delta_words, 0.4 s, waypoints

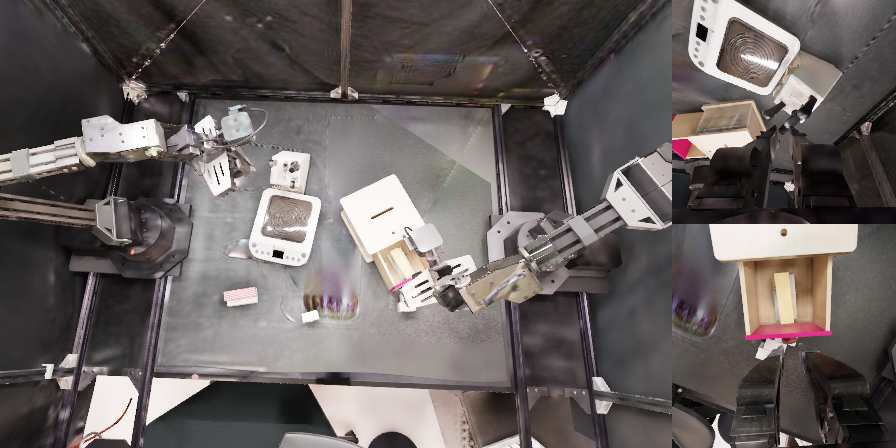R 184 855 136, -15 95 29, 90 0 44, 14. L -178 758 347, 48 86 16, -30 -1 95, 8. Camera 996, 0 96 28, 100 0 0

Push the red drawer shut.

R right 21 down 28 near 39 tipaway 9 ccw 1 tipleft 4 close 8 L close 1
